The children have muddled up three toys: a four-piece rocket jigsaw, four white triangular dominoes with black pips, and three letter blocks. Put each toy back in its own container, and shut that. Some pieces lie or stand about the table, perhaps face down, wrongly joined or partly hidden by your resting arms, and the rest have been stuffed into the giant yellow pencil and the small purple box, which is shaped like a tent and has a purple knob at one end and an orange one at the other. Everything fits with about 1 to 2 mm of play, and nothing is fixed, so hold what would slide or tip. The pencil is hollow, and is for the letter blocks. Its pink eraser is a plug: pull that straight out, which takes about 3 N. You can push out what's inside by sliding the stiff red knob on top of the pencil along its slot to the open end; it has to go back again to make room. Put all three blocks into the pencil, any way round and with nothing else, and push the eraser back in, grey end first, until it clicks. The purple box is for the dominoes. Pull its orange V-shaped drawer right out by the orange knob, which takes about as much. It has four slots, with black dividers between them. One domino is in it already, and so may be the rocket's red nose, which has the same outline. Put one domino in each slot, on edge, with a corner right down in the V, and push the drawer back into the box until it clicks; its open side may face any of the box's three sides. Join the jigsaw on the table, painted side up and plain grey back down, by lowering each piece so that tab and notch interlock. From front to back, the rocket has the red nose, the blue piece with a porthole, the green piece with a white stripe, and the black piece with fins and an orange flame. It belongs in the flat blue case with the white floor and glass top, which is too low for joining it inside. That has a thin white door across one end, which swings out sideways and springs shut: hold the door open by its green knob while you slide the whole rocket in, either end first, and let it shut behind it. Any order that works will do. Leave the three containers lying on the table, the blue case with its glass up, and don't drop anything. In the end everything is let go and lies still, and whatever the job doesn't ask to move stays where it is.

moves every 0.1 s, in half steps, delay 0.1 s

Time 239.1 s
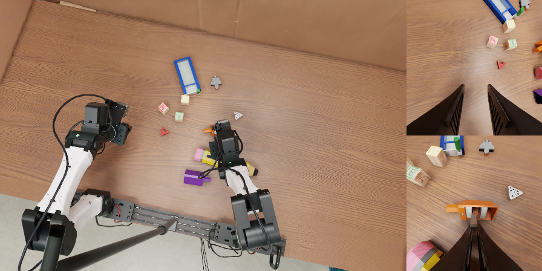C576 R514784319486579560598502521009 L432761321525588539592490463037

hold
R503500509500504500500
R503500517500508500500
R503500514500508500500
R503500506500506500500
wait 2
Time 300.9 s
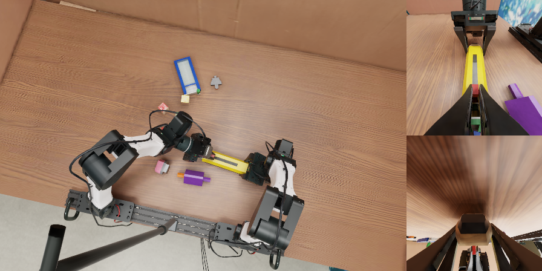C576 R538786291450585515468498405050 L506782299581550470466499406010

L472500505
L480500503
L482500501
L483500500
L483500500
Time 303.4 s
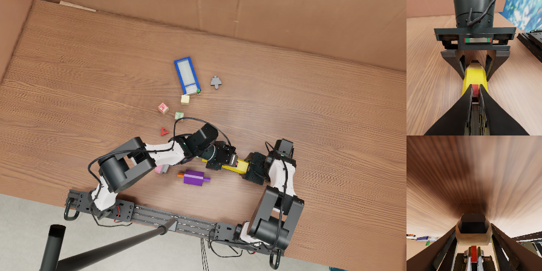C576 R538786291450585516469500405050 L527782292581552472468501405010

L504500496
L503500497
L503500497
L501500501500500500540
L497500506500500500540
L497498506501500499525
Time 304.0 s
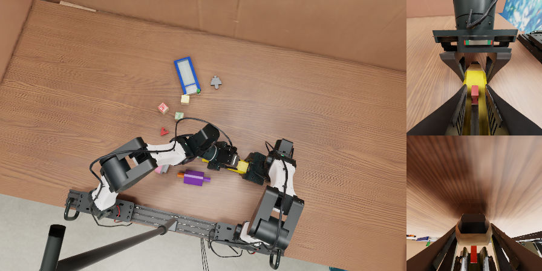C576 R538786291450585516469499405050 L528782292581551472467500405038

L496498507501500499505
L496482513
L496468516
R523496492 L487450518
R544494485 L479430518
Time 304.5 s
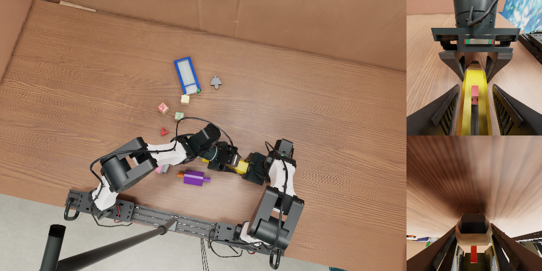C576 R538786291450585515469498405050 L528782291580553471467497405053

R562494483 L460414531500488500500
R574496495509494497500 L447404544499476504500
R575496499510492496500 L432430553491456517500
R576496500513492496500 L418466562483440531500
R568500500513492493500 L408498566477428539500
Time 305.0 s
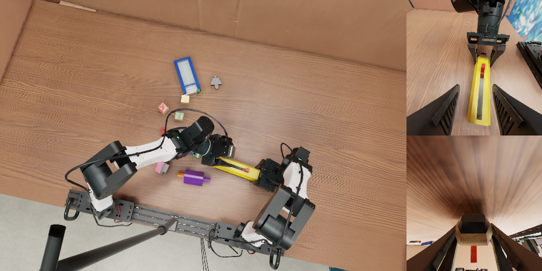C576 R549786284449585512466493406050 L521771297578558479481490402053

R562504503510490490500 L405506572476420541500
R542502506509492492500 L402504574479414538500
R531502509507494493500 L401500576483412537500
R521502510506496494500 L398500576486410534500
R518502510504496496500 L396500577488408534500
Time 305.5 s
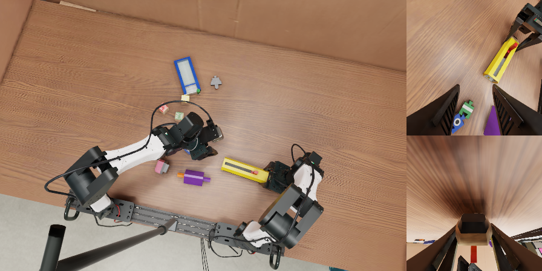C576 R555786283450586514468496405050 L505772306562578502534476409053

R518500510504496496500 L395496581494404531500
R518500510504498496500 L398488584500404528500
R517500509 L400478590508402526500
R511500506 L399476591513402524500
R508500506 L399484589517406523500
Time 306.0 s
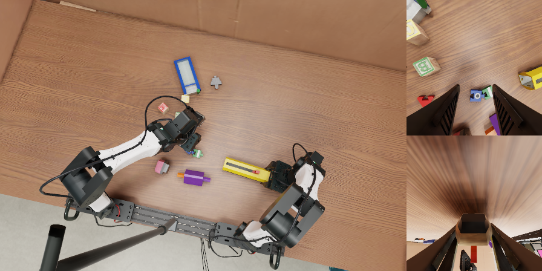C576 R557786284451586514470498405050 L489776317533592523582485444053

R504502504 L399496586517410523500
R504502504 L425520569514436517500
L449540553510460513500
L469528534507480507500
L473514518504490507500
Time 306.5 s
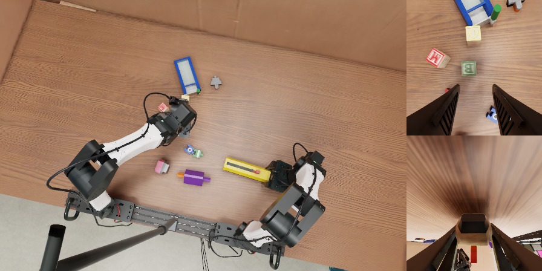C576 R557786284451586514470498405050 L479780330510592538598496482053

L474500511503494506500
L476498510504494504500
L477498508503496506500
L477498508503496506500
L480498506
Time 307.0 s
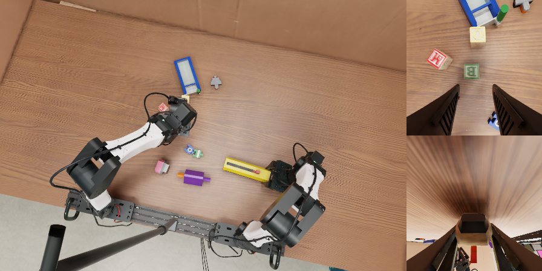C576 R557786284451586514470498405050 L478781331508591540599498485053

L484500501
L489500497
L493500496
L496500496
L497498497
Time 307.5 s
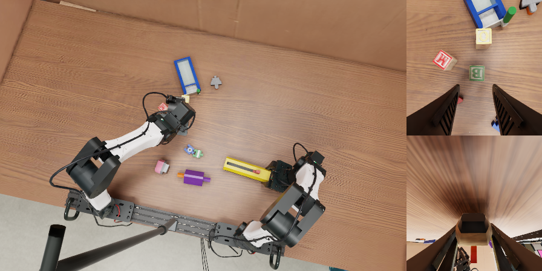C576 R557786284451586514469498405050 L476781332506591540599499486053

L497498497
L499496499
L501494499
L503494500
L503494500
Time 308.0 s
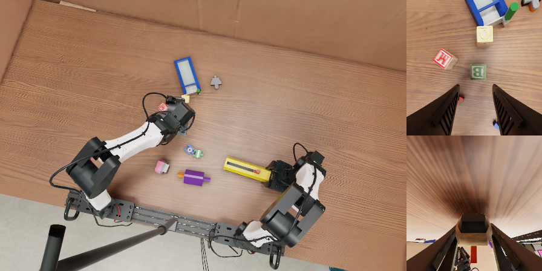C576 R557786284451586514469498405050 L476781332506591540599500486053

hold
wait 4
L504514504
L508528509500502497500
L510540513
L506556511
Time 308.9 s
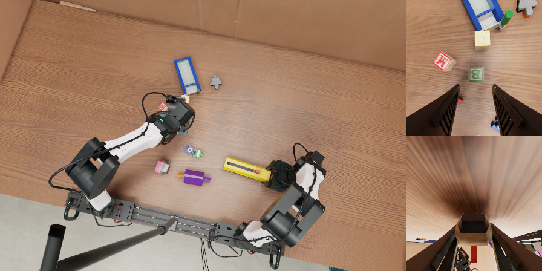C576 R557786284451586514469498405050 L477780333508590543599498485053

L500566508493502504500
L497568508490502504500
L499552504491502503500
L500540500493502501500
L503528497494502500500
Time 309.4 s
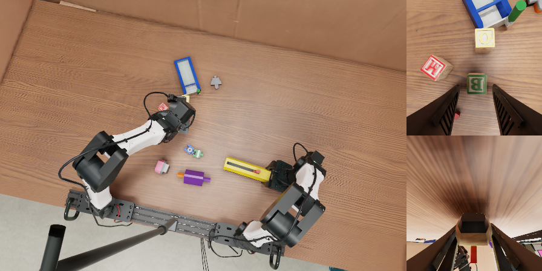C576 R557786284451586514469498405050 L477787336508590542599499485053

L503528494493502501500
L501528493493502501500
L501528496493502501500
L501522496
L501512499
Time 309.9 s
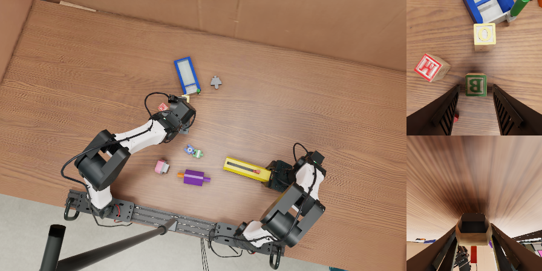C576 R557786284451586514469498405050 L477789335507591541599499485053

L503504500
hold
hold
hold
hold
L500498503500500500469
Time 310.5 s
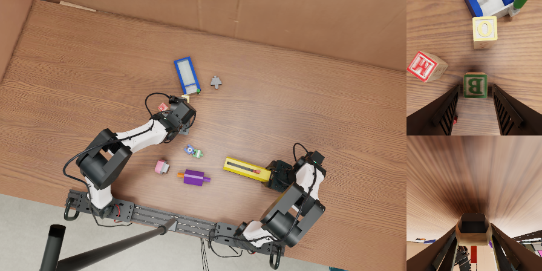C576 R557786284451586514469498405050 L477790335508592539599499484053

L500498503500500500469
L500480503500500500486
L501460501501498499494
L514450489499516501494
L530440479500534500494
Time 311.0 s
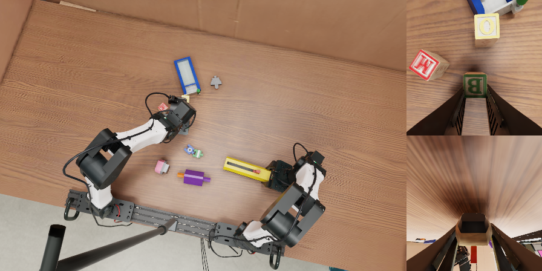C576 R557786284451586514469498405050 L476790334506593537599500484029

L551442466499558499504
L567450457497576500500
L575460445496590499500
L575466440496596499500
L574466438497598497500
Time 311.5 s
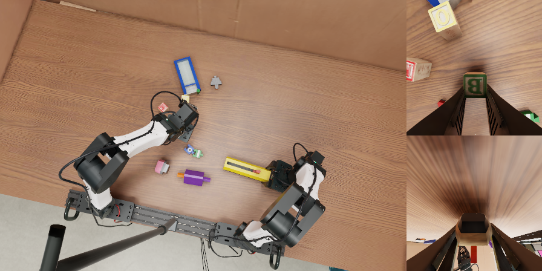C576 R557786284451586514469498405050 L481787326514595527586502450029

L575464437497600494500
L575464437499602490500
L575466434500602489500
L573470431501602487500
L574474430502602484500
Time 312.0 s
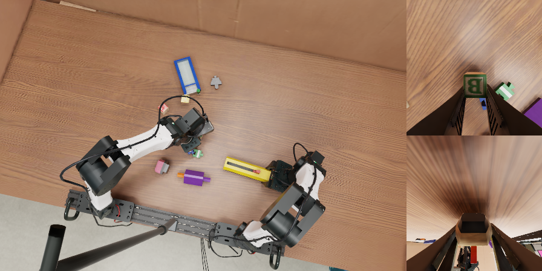C576 R557786284451586514469498405050 L490786315526596511543498410029

L570480428502602482500
L567488425502600482500
L564496428502590482500
L564500434502580482500
L554508449500554486500
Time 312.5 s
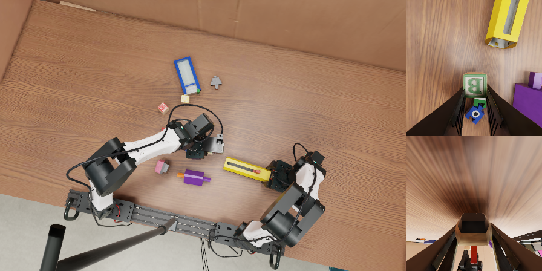C576 R557786284451586514469498405050 L500785305535593493486498401029

L545516461500532489500
L534508475499516490500
L521500482497510494500
L513492485496506496500
L514492486497506494500
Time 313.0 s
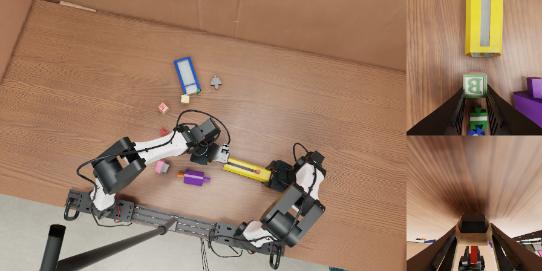C576 R557786284451586514469498405050 L505789301537592488470499405029

L513490487497506494500
L513492487496504496500
L511492489
L510492493
L507494496
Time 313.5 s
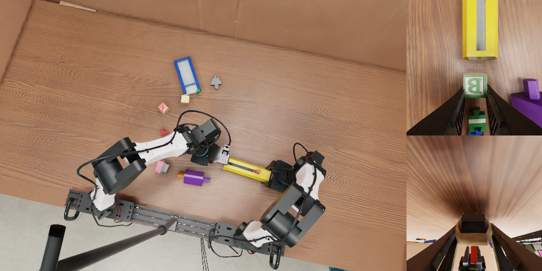C576 R557786284451586514469498405050 L506789300538591486468499405029

hold
hold
hold
hold
L503502494500500503500
L509504489501500504500
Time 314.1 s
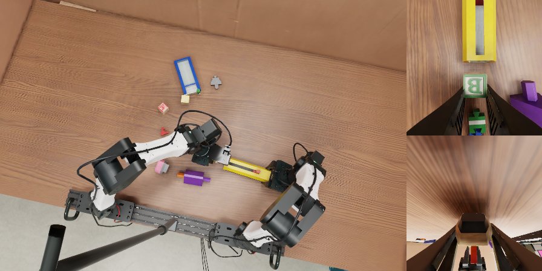C576 R557786284451586514469498405050 L507788299539591485468499405029

L513506487
L511510489503498506500
L506508497503496506500
L501506504503496506500
L497504508504496504500
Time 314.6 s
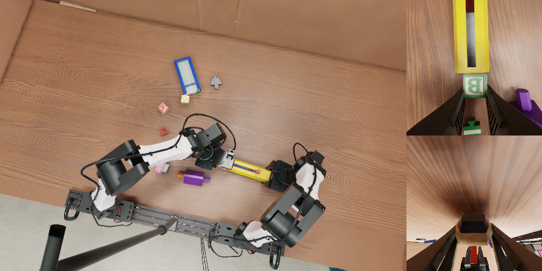C576 R557786284451586514469498405050 L510788296537591484466497406029

L496506510504496504500
L494506508504496504500
L494506508504496504500
L496504507
L496504504
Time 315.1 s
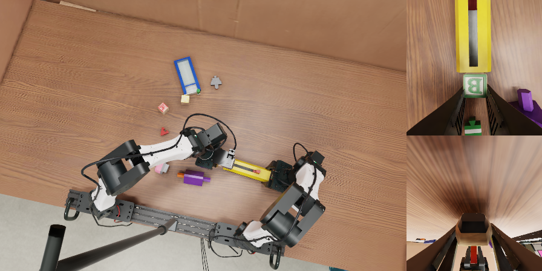C576 R557786284451586514469498405050 L509789297536592486467498406029

L499502501
hold
hold
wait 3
L509500497
L516500493
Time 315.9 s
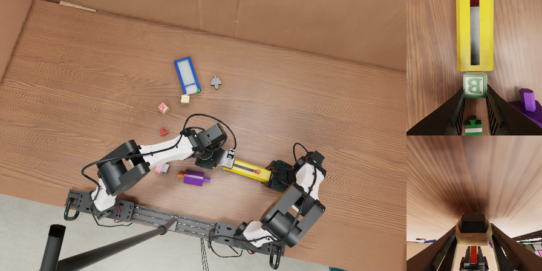C576 R557786284451586514469498405050 L509789297535593487468499405029

L521498493
L523498492
L521498493
L521500493
L513500496
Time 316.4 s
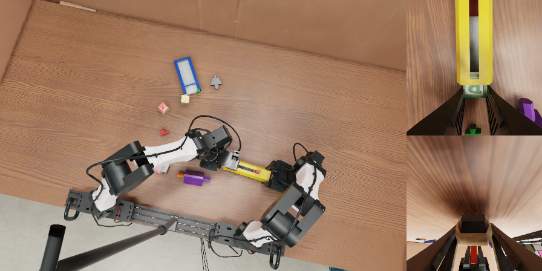C576 R557786284451586514469498405050 L513789296535593487468499405029

L507500499
hold
hold
L500498500500500500516
L501498499500500500516
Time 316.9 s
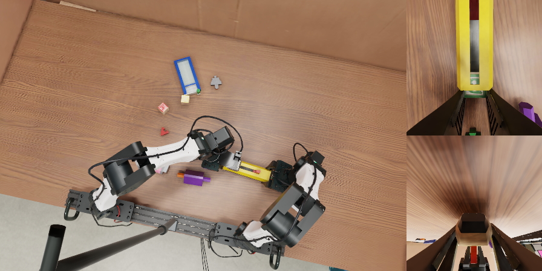C576 R557786284451586514469498405050 L514789295535593487468499405032

L489490506501500499510
L477482511
L467468515
L460450514
L455434531501486499500
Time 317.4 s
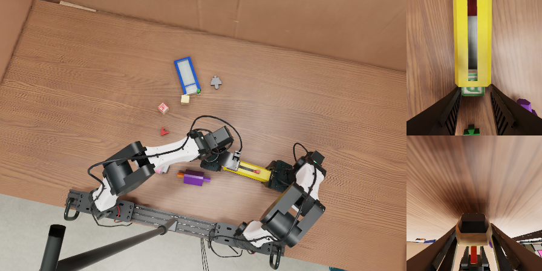C576 R557786284451586514469498405050 L512788295533593486468497405044

L450428544503472497500
L446446565501448501500
L440466579501428507500
L436482586500414511500
L432486587500406511500
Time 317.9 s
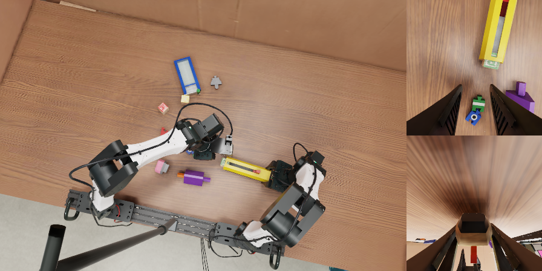C576 R557786284451586514469498405050 L505779305534594495493497400044

L432482587501402507500
L432476590504400504500
L430476592506400503500
L430478592507400501500
L433474594511400497500
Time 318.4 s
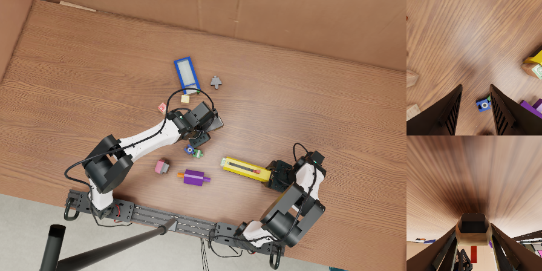C576 R557786284451586514469498405050 L496779320526596512549498413044

L436470597513400493500
L440466601516400490500
L441466603518400487500
L443480599518404490500
L444496594517410492500
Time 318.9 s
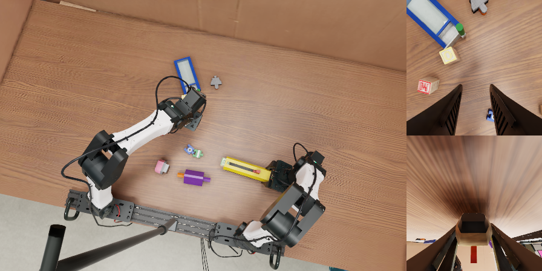C576 R557786284451586514469498405050 L488776336515594531590500456044

L457522573511436494500
L470538555509460497500
L480528534506480500500
L483514520504488501500
L484500515507492501500
